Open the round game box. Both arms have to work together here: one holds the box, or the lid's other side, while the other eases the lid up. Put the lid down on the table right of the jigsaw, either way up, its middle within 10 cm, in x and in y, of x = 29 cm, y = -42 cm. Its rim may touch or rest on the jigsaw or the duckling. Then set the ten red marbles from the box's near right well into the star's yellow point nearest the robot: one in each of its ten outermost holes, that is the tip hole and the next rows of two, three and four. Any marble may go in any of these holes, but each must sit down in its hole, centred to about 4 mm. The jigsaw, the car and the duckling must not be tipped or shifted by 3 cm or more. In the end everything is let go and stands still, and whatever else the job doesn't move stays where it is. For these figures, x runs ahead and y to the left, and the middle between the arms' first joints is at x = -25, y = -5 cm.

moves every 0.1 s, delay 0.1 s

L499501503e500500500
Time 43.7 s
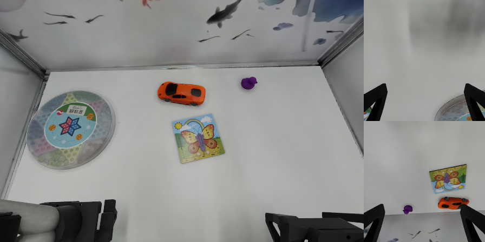C567 R544575240497595531400497499089e606542167 L453607236503600501400503496090e394550174

L496502511502497499500e501500501
L492503523504493498500e501501502
L487506534506490497500e502502504
L482507545508487497500e503502506
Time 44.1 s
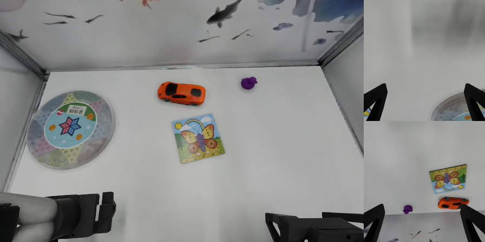C567 R544575240497595531400497499089e606542167 L449609244505600506401506489090e394550175

L477508550510486496500e504503507
L471507556512485496500e504503509
L465507560513485496500e505502511
L460507562514485497500e506502513
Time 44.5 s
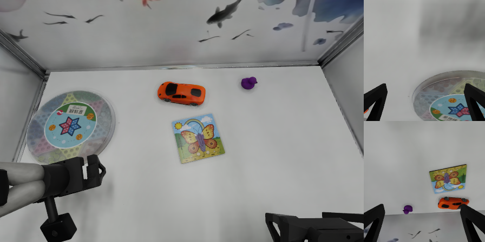C567 R544575240497595531400497499089e606542167 L437613264508597522405514471090e395551178

L455506560514486497500e507502514
L452504557515487498500e507501514
L448503554516489500500e507500515
L449503548515492501500e508500516
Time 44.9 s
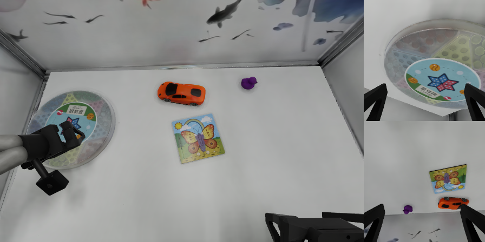C567 R544575240497595531400497499089e606542167 L416617286504591542412523458090e398552183

L449502541514494502500e509499516
L452501534513496503500e509498516
L456500528512498504500e509497515
L461500521510500504500e509497515
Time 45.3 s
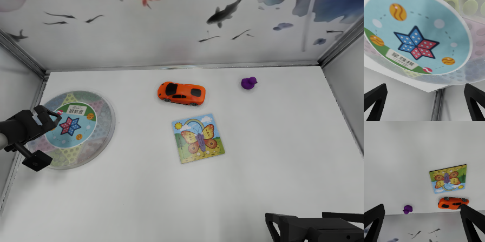C567 R544575240497595531400497499089e606542167 L395619298497583556413526457090e401551189

L466499516508502504500e509497514
L471499512506503505500e509496514
L477499509505504504500e508496512
L483499506504504503500e507497510
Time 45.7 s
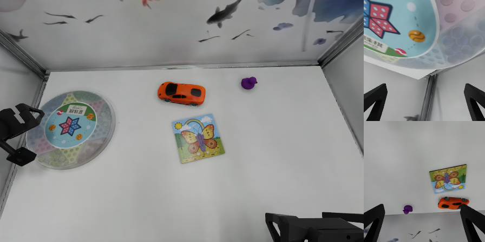C567 R544575240497595531400497499089e606542167 L382620301494578562410523462090e403550194

L487499504503503503500e505497508
L492499503502503503500e504497506
L496498503502502502500e503498504
L499497503e501499502
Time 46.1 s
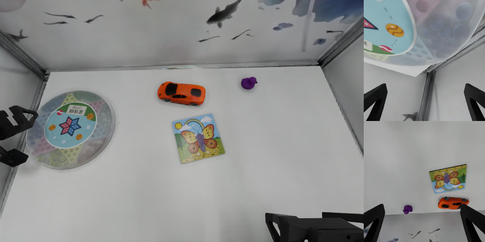C567 R544575240497595531400497499089e606542167 L378621301494577564408521466090e405549197

L500498502
L499498502
L499498502
L500497502
L499497502
L499498501
hold
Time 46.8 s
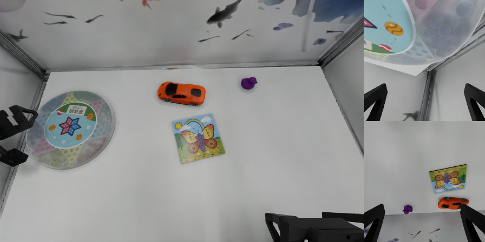C567 R544575240497595531400497499089e606542167 L378621301494576565408521466090e405549197

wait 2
R501500501e500500500
R504499504500502501500e500501499
R509497509501505503500e501502498
R514495514502508504500e501504496
R519494518502511506500e501506495
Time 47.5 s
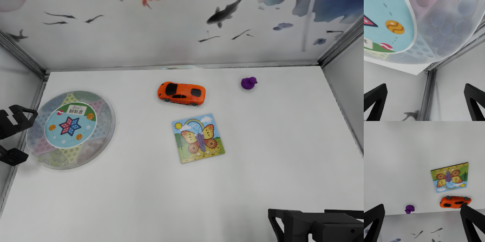C567 R547575243496595531400495504089e606543166 L378620301494576565408521467090e405549197

R524492522503513508500e501507495
R528493524504515510500e501510494
R533492526505517511500e501512494
R538489529506519512500e500513495
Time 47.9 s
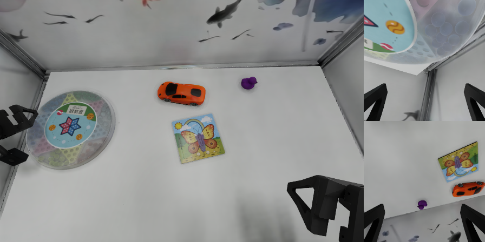C567 R557573252492593535404483523089e606546165 L378620301494576565408521467090e405549197

R541491530506520513500e499514496
R543495529505520515500e498517497
R544500528505520516500e497519499
R546503529505521517500e496521501
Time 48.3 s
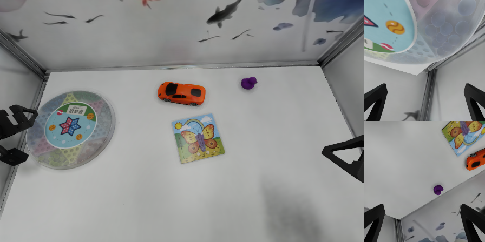C567 R573573264485589543419464546089e606552164 L378620301494576565408521467090e405549197

R543509528505521517500e495522504
R539516528504520518500e493524507
R532522528503518518500e491524511
R524528530502517518500e490525515
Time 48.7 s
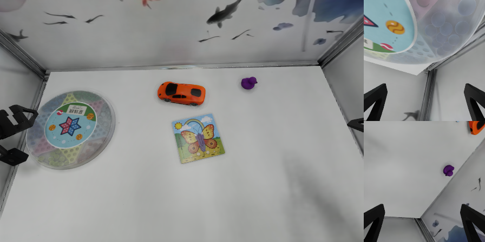C567 R589581275477584549445447565089e603561166 L378620301494576565408521467090e405549197

R513532532502515518500e487524518
R501537535501513518500e485524523
R487541537500511517500e483522527
R471540539499508515500e480520530
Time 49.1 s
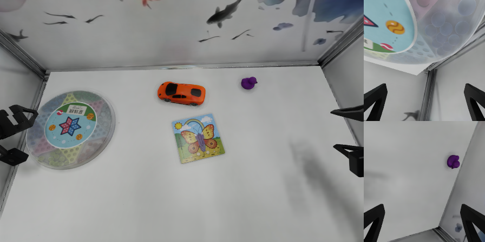C567 R589598288468579553472439574089e597570174 L378620301494576565408521467090e405549197

R456538540498505513500e478517534
R442535541498501511500e476513538
R429530541498498509500e474509540
R418525538499496506500e471505541
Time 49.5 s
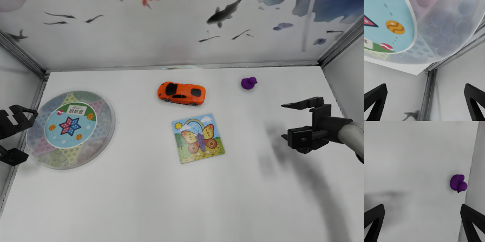C567 R567616301457577548483441579089e588575187 L378620301494576565408521467090e405549197

R409517535500493503500e470500541
R403511530501491501500e468496541
R401504524502489498500e467492540
R400498518504487495500e466488538
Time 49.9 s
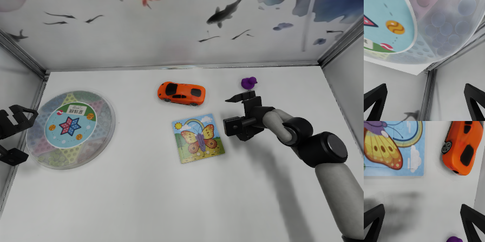C567 R529625310452577541473442577089e575575202 L378620301494576565408521467090e405549197

R403495512506486493500e465484536
R408492507508486491500e465482533
R414490502509485489500e465480529
R420487499511485488500e465478526
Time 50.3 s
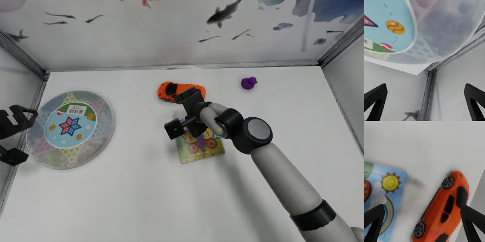C567 R492625309454580538450441564089e561569214 L378620301494576565408521467090e405549197

R428485497513485488500e467477522
R435485495514485487500e469477519
R444485495515485487500e470477516
R450485494516486488500e472477513
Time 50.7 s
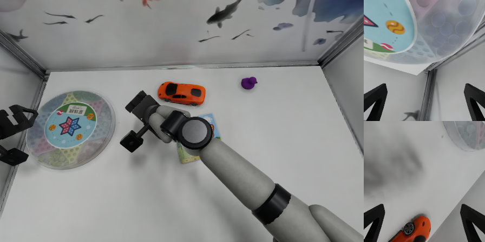C567 R466622305460581543428443540089e549560221 L378620301494576565408521467090e405549197

R457485495516487489500e475479510
R464486496515488490500e477481507
R469486497514489491500e479482506
R474488497512490492500e482484504
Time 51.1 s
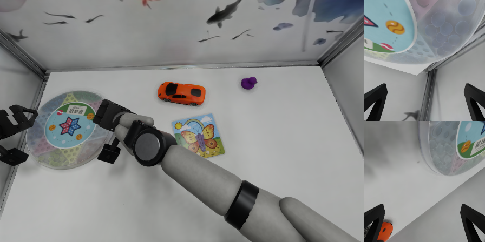C567 R452618302463577552415449515089e539553224 L378620301494576565408521467090e405549197

R479489498511492493500e484487503
R484490499509494494500e488490502
R488493499507495496500e491493501
R493495500504497498500e495495501
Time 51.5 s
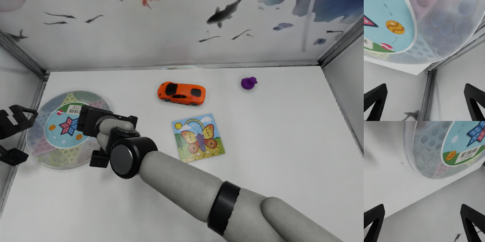C567 R445615300464573558411455501089e535549225 L378620301494576565408521467090e405549197

R497498501e498498500
R499499502
hold
hold
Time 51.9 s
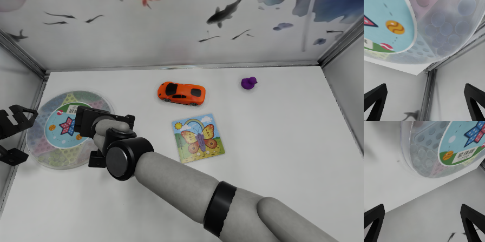C567 R445615300464573558410456500089e534548225 L378620301494576565408521467090e405549197

hold
hold
hold
hold
R500505499500500500460 L500501500
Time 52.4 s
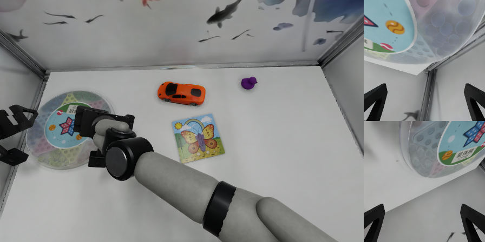C567 R444614301464572559410456499089e533548225 L378620301494576565408521467090e405549197

R500509499500500500460 L499502499
R501511499500500500460 L499503498
R500512498500500500460 L500502499500501499500
R500511498500500500461 L499504498
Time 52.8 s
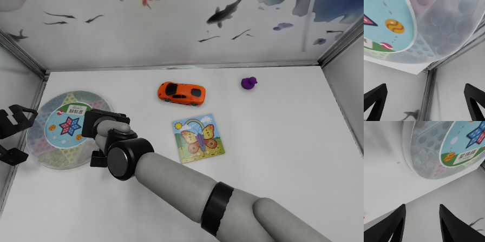C567 R445617301464572559410456499024e532549225 L378620302494575566408522467090e405549197

R499508498500500500476 L498503498
R500508498 L502502499
R500508499 L503502500
R500509498 L501503499
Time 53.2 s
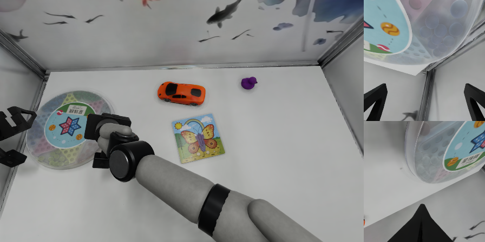C567 R445620301464572559410456499000e531551225 L377621301494576565408521467090e405549197

R500507498 L500503498
R499506498 L501503498
R500506499 L500503498
R500507499 L501502499
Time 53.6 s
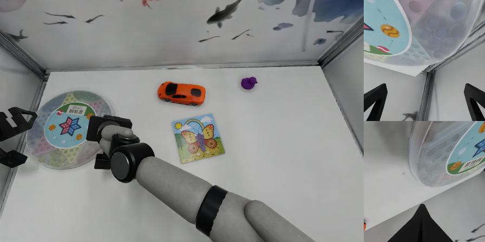C567 R445622300464572559410456499000e531552224 L377622300494576565408521467090e405549197

R500506499 L501502500500501500500
R500506499 L501502500
R500506499
R500506499 L500501499
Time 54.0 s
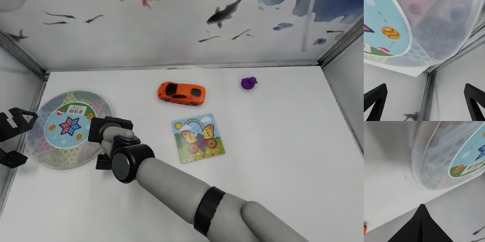C567 R445624300464572559410456499000e530553224 L377622300495576565408521468090e405549197

R500505499 L500503499
R499505499 L501505499
R498505500 L502506500
R498504500 L502505500
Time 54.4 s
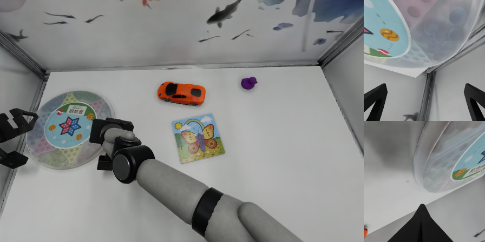C567 R445626300464572559410456499000e529553223 L377623300494576565408521468090e405549197

R498502499 L502503500
hold
hold
hold
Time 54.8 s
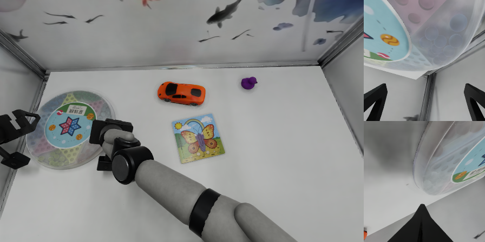C567 R444627300464572559410456499000e528554223 L378624300495576565408521468090e406550197

R501506499 L501506501
R500512498 L501511501
R501510499 L502508501
R500510499 L502508501
R498511500 L500511501
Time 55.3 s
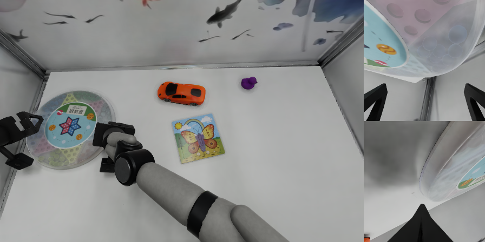C567 R445631299464572559410456498000e526556222 L378627300495576565408521468090e408552199

R498512500 L501514500
R499513498 L504513501
R498508499 L503509501
R499506500 L501507501
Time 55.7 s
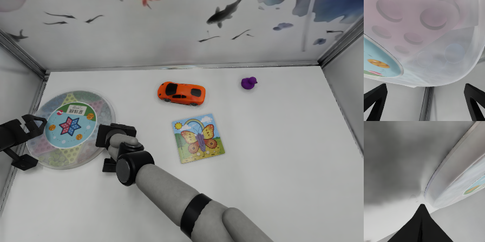C567 R445635300464572560410456499000e523557221 L378632300495576564408521468090e411554201

R495503499 L504503501
R493502499 L507501501
R490500498 L509498502
R490499498 L503499499
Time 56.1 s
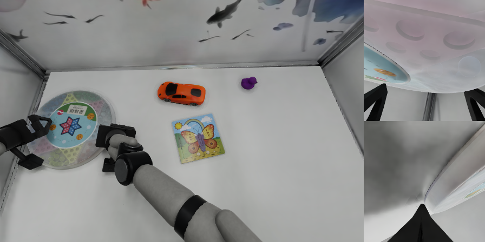C567 R443636300464572560410456499000e520557221 L381633301495576565408522469090e411555201

R491500499 L504501498
R490500498 L506501499
R490500496 L506501499
R491500495 L507501499
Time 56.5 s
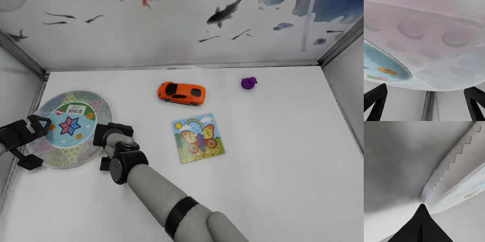C567 R442636301466572561410457500000e516556220 L380632300493576565408520467090e409555199

R492501495 L507501500
R492500495 L507501501
R492498494 L508500501
R493498495 L508499501
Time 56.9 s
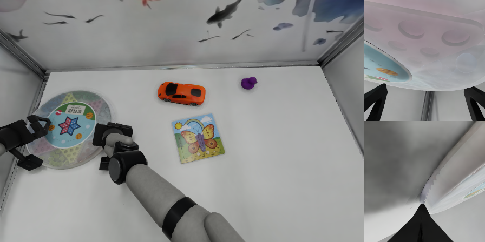C567 R442636301465572561410457500000e516556220 L380632300492576565408519467090e408554198

R494495495 L508496501
R494492496 L507494501
R494489497 L508492501
R494487498 L508492500
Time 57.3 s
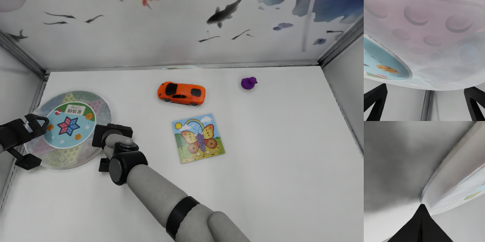C567 R442636300465573559410457500000e518556221 L380630300492575565408519467090e407553197

R494484499 L507490500
R494484499 L507490500
R494483499 L508489500
R494483498 L508487501
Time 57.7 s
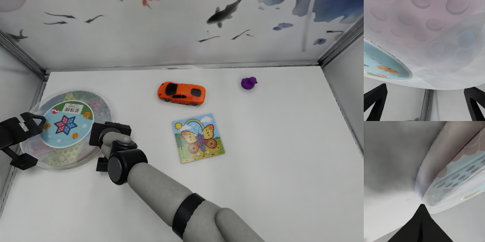C567 R442631300465573559410457500000e522555222 L380626299492576565408519466090e405551195

R494483498 L508486502
R494484498 L508487501
R495490498 L509493501
R495494498 L508498501
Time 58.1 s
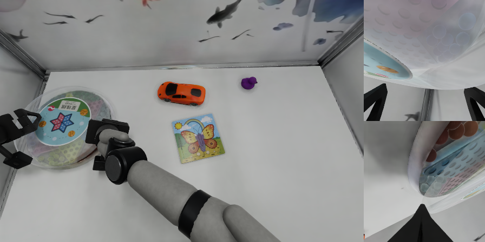C567 R442627300465573559410457500000e524554223 L379622300492575565408519466090e403549194

R495497497 L509500500
R495497497 L508500501
R495497497 L508500501
R494497497 L508500501
R495497498 L508500501
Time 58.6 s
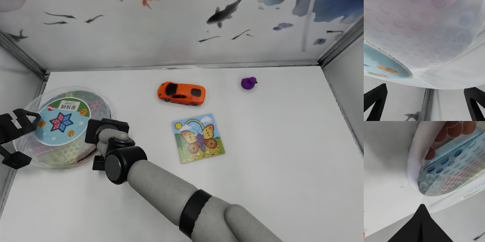C567 R442627300465573559410457500000e525553223 L380622300492576565408519466090e403548194

R495497498 L508500501
R494497497 L507500501
R494497497 L506501501
R493497497 L505501501
